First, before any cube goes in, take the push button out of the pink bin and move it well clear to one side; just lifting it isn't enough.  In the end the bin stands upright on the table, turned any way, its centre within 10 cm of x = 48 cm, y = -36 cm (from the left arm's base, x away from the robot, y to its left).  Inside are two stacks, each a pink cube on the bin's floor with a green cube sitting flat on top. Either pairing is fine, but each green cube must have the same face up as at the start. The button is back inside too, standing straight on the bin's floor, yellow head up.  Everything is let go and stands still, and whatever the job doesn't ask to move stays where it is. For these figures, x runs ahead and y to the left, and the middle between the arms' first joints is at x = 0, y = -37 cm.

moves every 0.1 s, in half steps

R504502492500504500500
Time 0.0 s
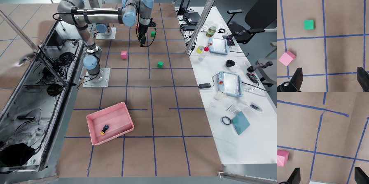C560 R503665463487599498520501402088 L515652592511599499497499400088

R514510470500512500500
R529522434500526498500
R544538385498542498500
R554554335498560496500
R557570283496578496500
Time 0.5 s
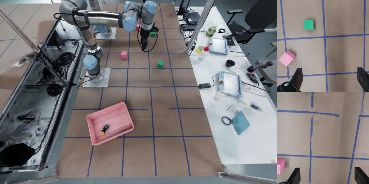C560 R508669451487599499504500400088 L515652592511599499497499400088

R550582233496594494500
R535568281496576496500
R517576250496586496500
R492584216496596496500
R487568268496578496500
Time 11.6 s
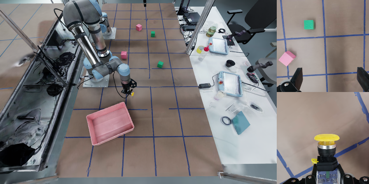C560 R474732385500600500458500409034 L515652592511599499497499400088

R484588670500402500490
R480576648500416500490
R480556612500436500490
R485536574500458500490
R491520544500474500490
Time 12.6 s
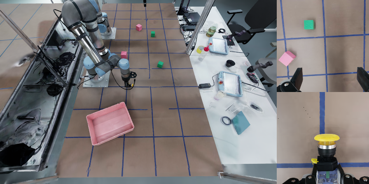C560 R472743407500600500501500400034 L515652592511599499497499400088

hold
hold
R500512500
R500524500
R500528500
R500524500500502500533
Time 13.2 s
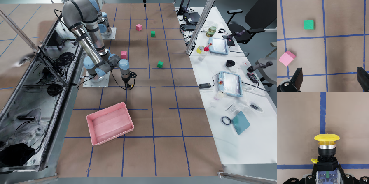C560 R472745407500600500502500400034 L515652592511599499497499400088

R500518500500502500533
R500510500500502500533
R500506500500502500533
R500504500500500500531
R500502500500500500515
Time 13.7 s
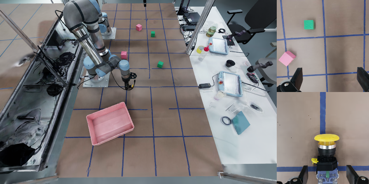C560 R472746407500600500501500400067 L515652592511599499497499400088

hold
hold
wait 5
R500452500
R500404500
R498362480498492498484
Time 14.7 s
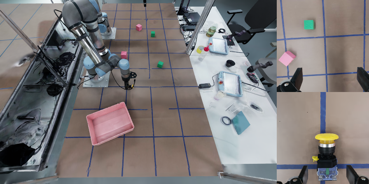C560 R472742407500600500502500400067 L515652592511599499497499400088

R495336460498482496484
R495368462498482496484
R496406470498486496490
R498446482498492498492
R498472490
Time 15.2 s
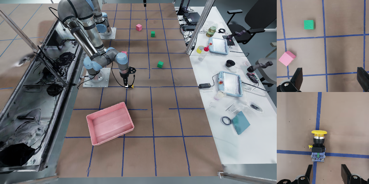C560 R471725403501600499509499400051 L515652592511599499497499400088

R500486496
R500492498
hold
hold
hold
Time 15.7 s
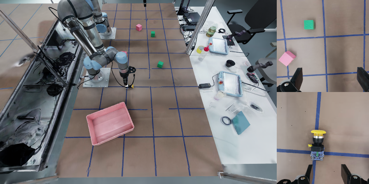C560 R471723402502600499509499400051 L515652592511599499497499400088

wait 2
R500502494
R496502476500496498500
R491500448500494498500
R483498416498488496500
R472494384496484496500
R458492355494480496500
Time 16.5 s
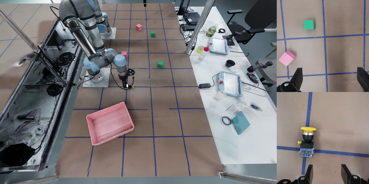C560 R470723396503600498512498401051 L515652592511599499497499400088

R442490333492478496500
R421490315492474496500
R403488307490474496500
R385488306490472498500
R371488314488472500500
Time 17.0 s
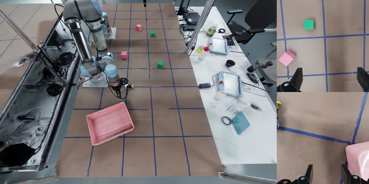C560 R458722366505600494526493404051 L515652592511599499497499400088

R362490326488474500500
R362490346490476502500
R368492370490478502500
R387492396492482502500
R413494425494486502500
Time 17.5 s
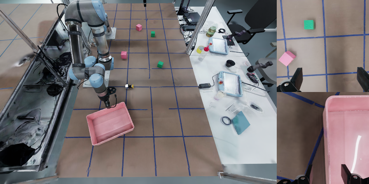C560 R438720344505599490537488408051 L515652592511599499497499400088

R443496453496492502500
R468498472
R484500486
R492500492
R496500496
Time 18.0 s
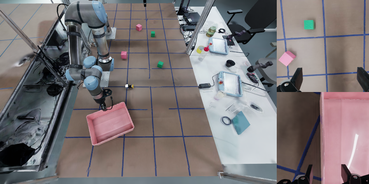C560 R433720340505599488540487409051 L515652592511599499497499400088

hold
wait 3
R500512500
R500524500
R500536500
R500544502
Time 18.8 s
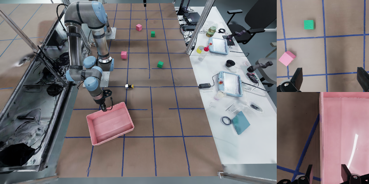C560 R432722339505599488540487409051 L515652592511599499497499400088

R500548502
R500550504
R500552504
R500552504
R500540504
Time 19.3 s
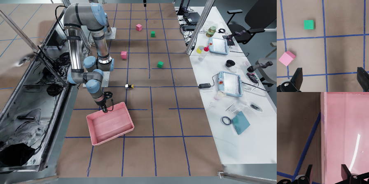C560 R432728339505599488540487409051 L515652592511599499497499400088

R500528502500500500460
R500516502500500500460
R502508502500500500460
R502504502
R502504504500500500460
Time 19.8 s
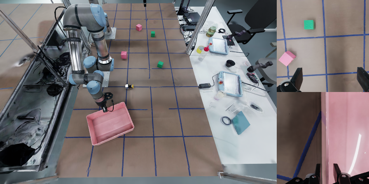C560 R432732339505599488540487409018 L515652592511599499497499400088

R502502504500500500475
R500502502500500500490
R500500502500500500490
hold
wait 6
R500450500
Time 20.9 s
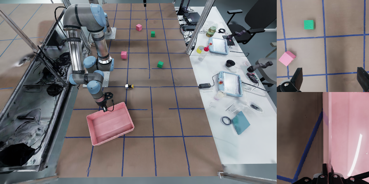C560 R432732340505599488540487409005 L515652592511599499497499400088

R500402498
R518360504500492500496
R536334510502482500496
R568332523502466500496
R562370521502470500496
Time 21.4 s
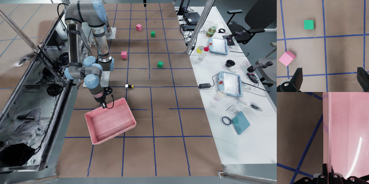C560 R436713341505599489545488412005 L515652592511599499497499400088

R580378529502460500496
R562416523502470500496
R546442517500478500496
R528466510500486500496
R514482504500494500496
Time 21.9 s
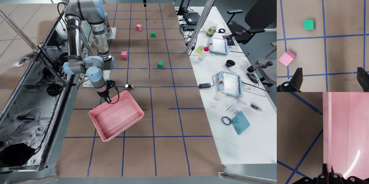C560 R444701344507599491557489419005 L515652592511599499497499400088

R506490500
R504494498
R502496498
hold
hold
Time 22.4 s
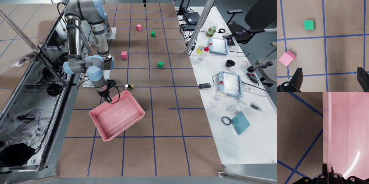C560 R445700344507599491558489419005 L515652592511599499497499400088

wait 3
R504502502
R516504508500498500496
R536504517500494500496
R562506531500490500496
R591508547500486502496
R615510564500480502496
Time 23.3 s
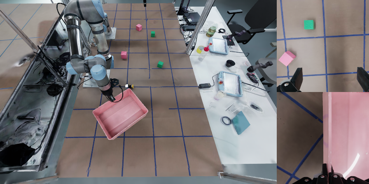C560 R452701347507599491561489421005 L515652592511599499497499400088

R639510586502476502496
R660510608502474502496
R674512634502470502496
R684514659500468502496
R689516687500464502496
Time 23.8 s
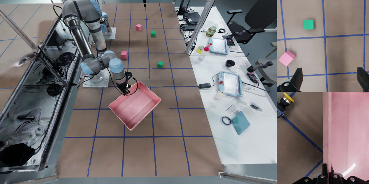C560 R476703364507600493571490431005 L515652592511599499497499400088

R644512652500472500496
R640514676500470500496
R635514700500468500496
R639516740500464502496
R607512699500472502496
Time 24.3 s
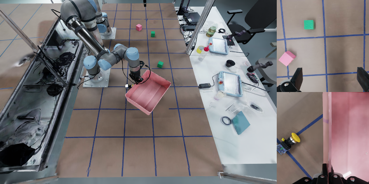C560 R498705393508600495582491443005 L515652592511599499497499400088

R601514727498470500496
R587514751498468500496
R565512705498474500496
R555514737498470500496
R540514763498468500496
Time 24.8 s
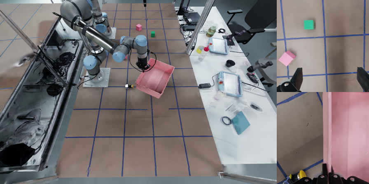C560 R511707426508600495590491457005 L515652592511599499497499400088

R527512714500474500496
R511514744500470498496
R492514762500468498496
R487512712500474498496
R469512734498472498496
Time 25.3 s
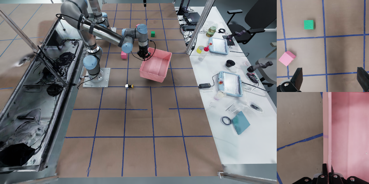C560 R513709463509600497595490471005 L515652592511599499497499400088

R449514747498470498496
R457510697498476498496
R437512711500474498496
R421512713500474498496
R403512723500472498496
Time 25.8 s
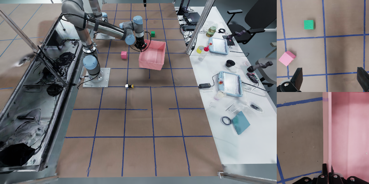C560 R505711495511599498598489484005 L515652592511599499497499400088

R389512724500472496496
R383512708500474496496
R387510684500476496496
R396510651500480498496
R412508619500484498496
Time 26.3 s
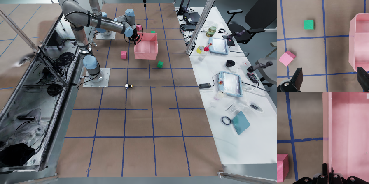C560 R490713523512599499599488496005 L515652592511599499497499400088

R435506585500488498496
R457504553500492498496
R476502530
R488500514
R494500506
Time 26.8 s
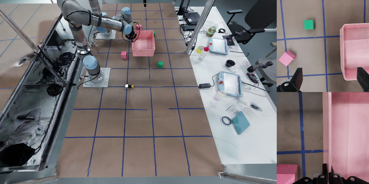C560 R482713533513599500599487501005 L515652592511599499497499400088

hold
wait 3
R500512500
R500524500
R500536500
R500544500
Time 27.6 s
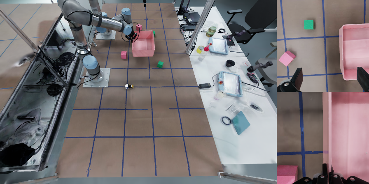C560 R482715534513599500599487501005 L515652592511599499497499400088

R500548500
R500550500
R500540498
R500540498
R500542498
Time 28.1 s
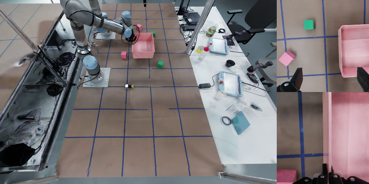C560 R482722534513599500599487501005 L515652592511599499497499400088

R500544498
R500548498
R500550498
R502550498
R502540500
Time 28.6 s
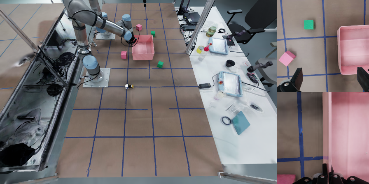C560 R482729534513599500599487501005 L515652592511599499497499400088

R502528500500500502538
R500518498500500502538
R500510498500500502538
R500506498500500500538
R500504498500500500529
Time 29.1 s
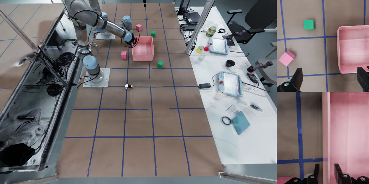C560 R482731534513599500599487501036 L515652592511599499497499400088

R500502498500500500514
hold
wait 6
R500452502
R500402502
R500356502
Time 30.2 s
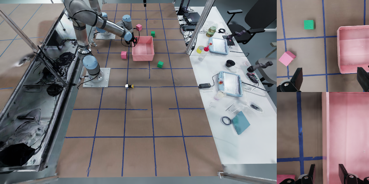C560 R482729533513599500599487501043 L515652592511599499497499400088

R500324502
R498358502
R498350500
R498344500
R510332484496500510536
